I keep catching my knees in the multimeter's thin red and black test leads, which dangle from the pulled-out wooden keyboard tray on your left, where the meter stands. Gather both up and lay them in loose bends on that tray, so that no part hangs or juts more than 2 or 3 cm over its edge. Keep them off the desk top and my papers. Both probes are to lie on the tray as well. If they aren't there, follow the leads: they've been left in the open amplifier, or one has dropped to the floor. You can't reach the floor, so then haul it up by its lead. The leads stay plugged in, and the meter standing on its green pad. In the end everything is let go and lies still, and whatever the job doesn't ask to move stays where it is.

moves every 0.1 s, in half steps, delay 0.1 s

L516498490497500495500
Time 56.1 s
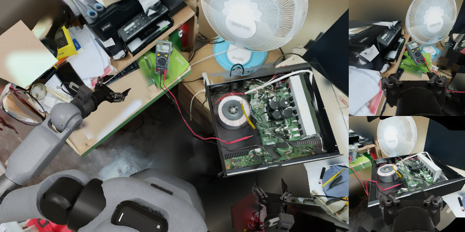C576 R589778261515559580599497484090e525737128 L448778355551558564578500438090e358732233

L532496483494502492500
L567492464488502484493e491492522
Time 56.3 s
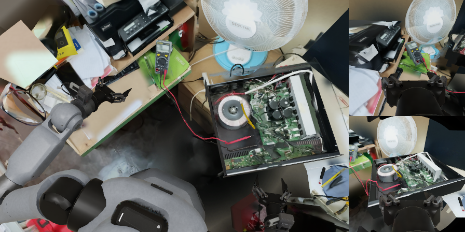C576 R589778261515559580599497484090e525737128 L450778353552558563578497438090e358732233

L590488452484502478493e493492531
L611490437477504479488
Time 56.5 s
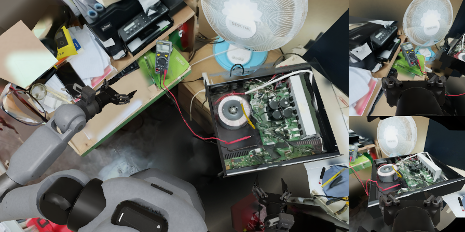C576 R589778261515559580599497484090e525737128 L457777350556557560578488438087e358733235

L620488434475502478492
L629480432477502480489e527544556
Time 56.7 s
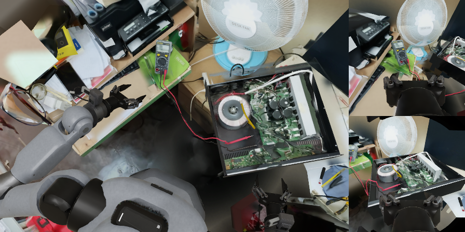C576 R589778261515559580599497484090e525737128 L467777344560559554576477440080e359735238

L629480430475502486492e530542576
L628480430479504494488
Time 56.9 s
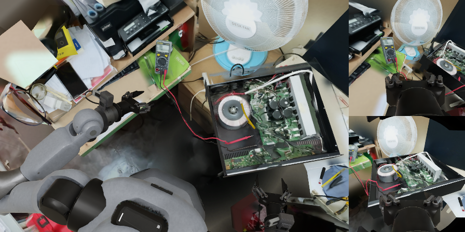C576 R589778261515559580599497484090e525737128 L480775337563560549575467443074e363741244

L629478430481506494492
L632478429484510499489e581558614
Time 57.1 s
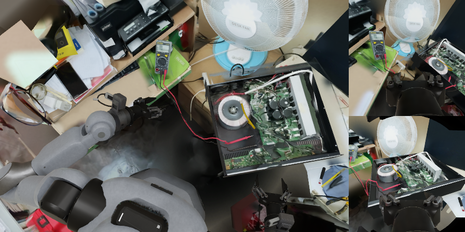C576 R589778261515559580599497484090e525737128 L492774330564563544575461446067e368747252

L629480432486512504492e604558621
L629478430493518510488
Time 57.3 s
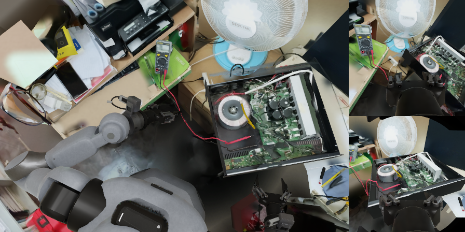C576 R589778261515559580599497484090e525737128 L504773323565566538574459447061e378753263

L629480432498522514492
L630494435506528516489e641516615
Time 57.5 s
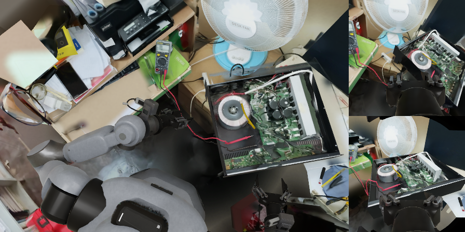C576 R589778261515559580599497484090e525737128 L516772316563570532572461443055e391759274

L627512438509530519492e636494612
L621538444514536523491
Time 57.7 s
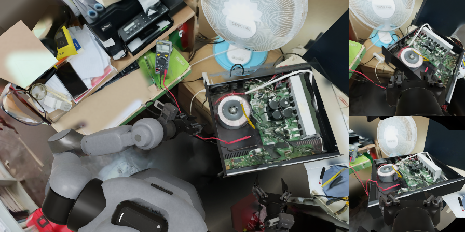C576 R589778261515559580599497484090e525737128 L529771310562573528569466436048e406761285

L617554452518542524494
L599568461518546524494e585408626
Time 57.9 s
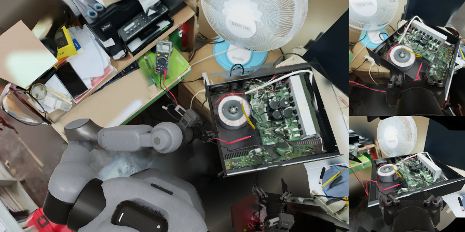C576 R589778261515559580599497484090e525737128 L545777303559578522559477423042e420755299

L589570468518548522500e582378629
L562558487518540518500
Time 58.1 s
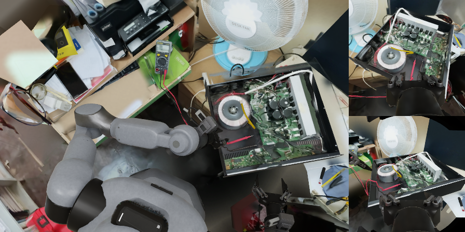C576 R589778261515559580599497484090e525737128 L552782298558580517549483415040e427749307

L546544493514534515500
L523524501506518508500e535434542
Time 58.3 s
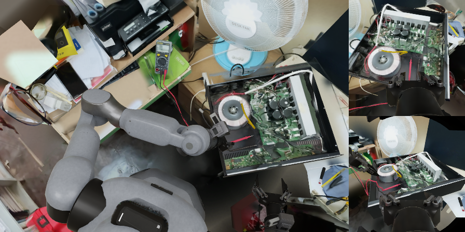C576 R589778261515559580599497484090e525737128 L558787296555582513537490408039e433739316

L507506506503504503500e515466519
L499502504
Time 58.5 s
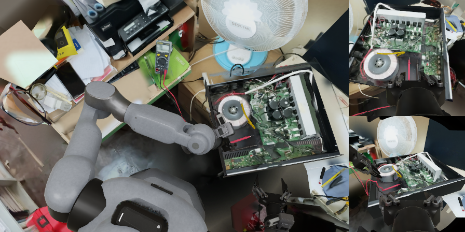C576 R589778261515559580599497484090e525737128 L561789296554583512533492406039e436733319

hold
hold
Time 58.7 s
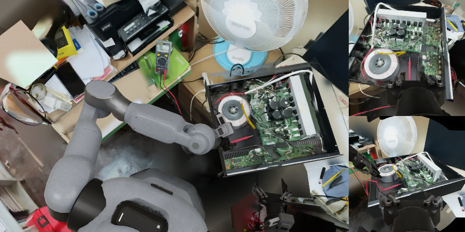C576 R589778261515559580599497484090e525737128 L560789297554583512533493406039e437732320

hold
L508520502501502502495
L517540505503502505495
L529566509503504509492e546482506
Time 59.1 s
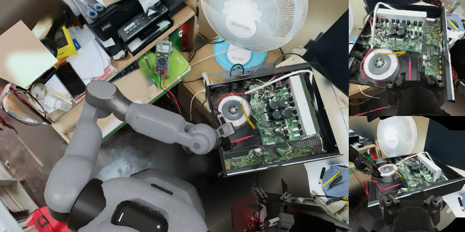C576 R589778261515559580599497484090e525737128 L562791297553584513532494406036e438732320

L534582510505504512494e559476505
L531578522507502511493
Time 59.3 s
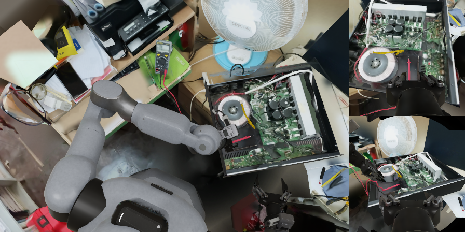C576 R589778261515559580599497484090e525737128 L565798297551585512531495405032e443731320

L528572517506502508500
L524560511503502505500e542484500
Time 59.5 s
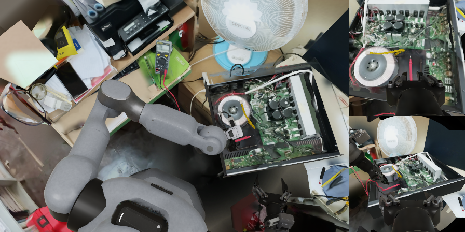C576 R589778261515559580599497484090e525737128 L568805299549586514530498405028e448730320

L521550506e539474503
L518540516
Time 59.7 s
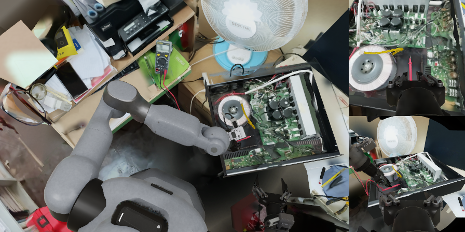C576 R589778261515559580599497484090e525737128 L571811299548587513530499404027e452729319

L519540512
L511526505500498500474e523488499
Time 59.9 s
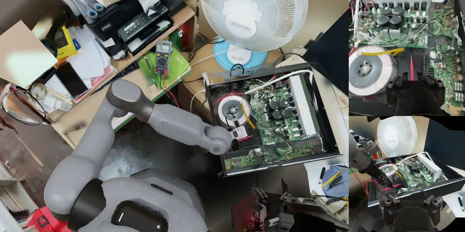C576 R589778261515559580599497484090e525737128 L573815301547587514529499404027e455728319

L502512499500498500474e513484504
L497502503502502501484
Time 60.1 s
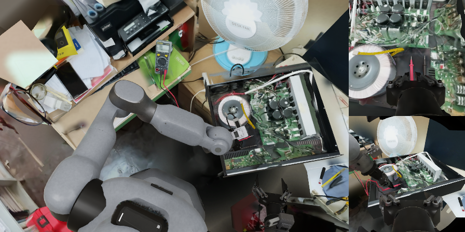C576 R589778261515559580599497484090e525737128 L574817301548587514530499405014e457727319

L500502500502502501490
L500502500499500502490
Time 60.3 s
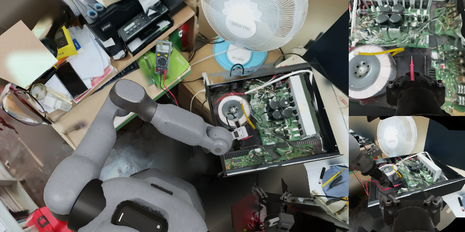C576 R589778261515559580599497484090e525737128 L574817301548587514530499405011e457726319

L498502499499500502490
hold
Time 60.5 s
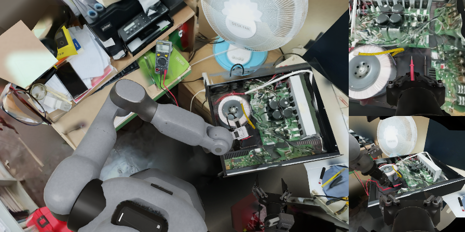C576 R589778261515559580599497484090e525737128 L574817301547587514530500405011e457726319

hold
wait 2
L494478498499500496490
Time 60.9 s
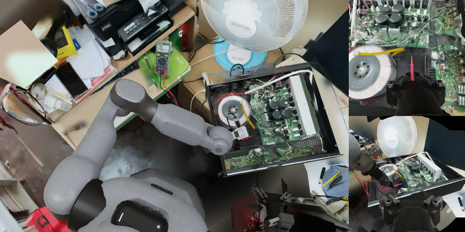C576 R589778261515559580599497484090e525737128 L574817301547587514530499405011e457726319

L490454497498500493490
L490416497498500487490e464454529
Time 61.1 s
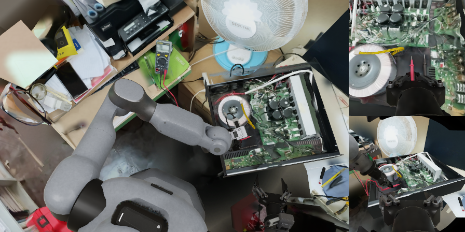C576 R589778261515559580599497484090e525737128 L573815301548587514530499405011e455725320

L492390493497500482490e456442535
L482380497499502483490
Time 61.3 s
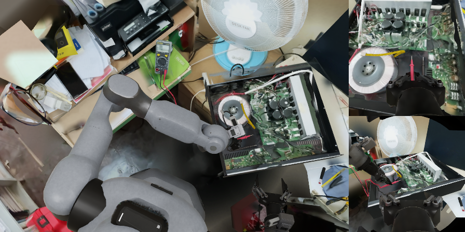C576 R589778261515559580599497484090e525737128 L571807301552585513530496405011e451721323

L479380494499502483490
L468380503498500480490
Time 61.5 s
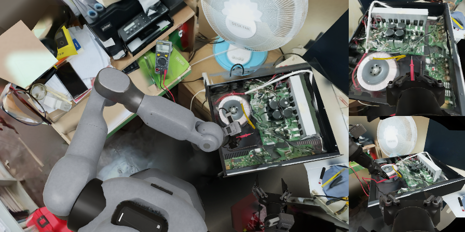C576 R589778261515559580599497484090e525737128 L569796301556582512529494405011e446716326

L455382510498498480490
L434388524498498480490e387438514
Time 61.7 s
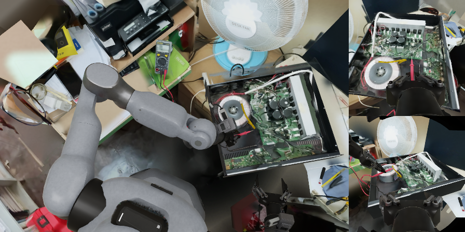C576 R589778261515559580599497484090e525737128 L565785302561578512530492405011e437712328

L422390529496498478490e367436504
L411396540498496479490
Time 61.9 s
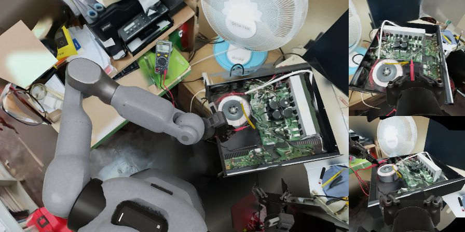C576 R589778261515559580599497484090e525737128 L558774305566574512530488405011e425706329

L409400538498494479490
L411400540500494479490
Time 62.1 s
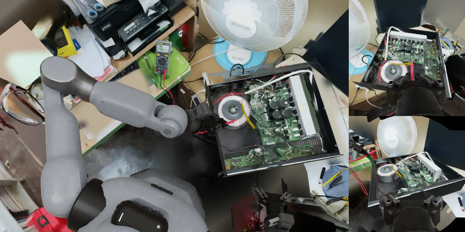C576 R589778261515559580599497484090e525737128 L548764309571569512531485406011e410701327

L410400542500494479490
L410398542502492480490
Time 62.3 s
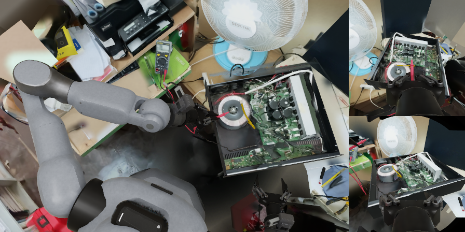C576 R589778261515559580599497484090e525737128 L539755313575564513532482407011e394698321

L408400543504490478490
L408402541504490478490
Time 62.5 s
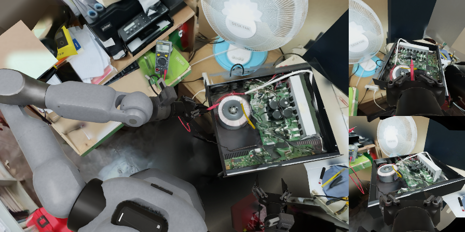C576 R589778261515559580599497484090e525737128 L527743319580557516534480408011e377694310

L406404543504488480490
L403404540506488481490
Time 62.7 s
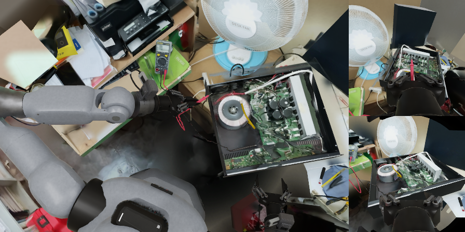C576 R589778261515559580599497484090e525737128 L519737322583553519535478409011e367692301

L401406539508488480490
L397408536508486481490
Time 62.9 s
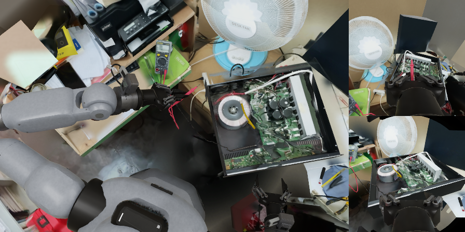C576 R589778261515559580599497484090e525737128 L509727326585547523537477410011e357690287

L396410534510484482490
L395410531511484483490
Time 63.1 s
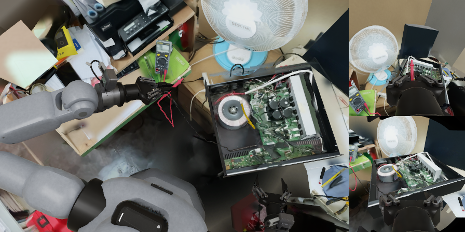C576 R589778261515559580599497484090e525737128 L496717330587539530541476412011e349689268

L393412529511482483490e475474346
L388414525513480485490e490466345
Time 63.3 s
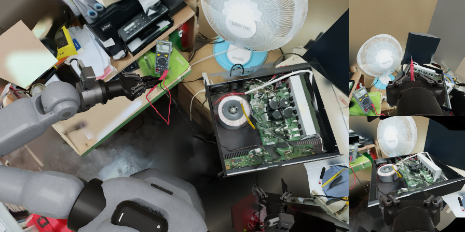C576 R589778261515559580599497484090e525737128 L485707333587532536545476414011e346687252

L385422522512480487490
L386422518513478485490
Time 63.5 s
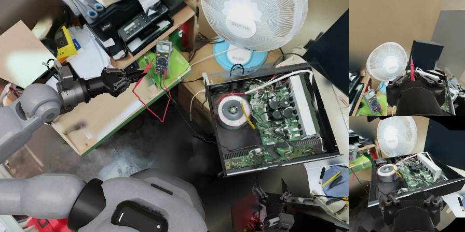C576 R589778261515559580599497484090e525737128 L476702334586528542548477415011e346685240

L384420519515476486490
L383420513517476486490e533494374
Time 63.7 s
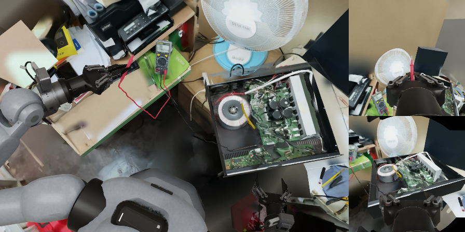C576 R589778261515559580599497484090e525737128 L464695336584522549554478418011e348685226

L380420512517476486490e540494387
L378426511514476488490
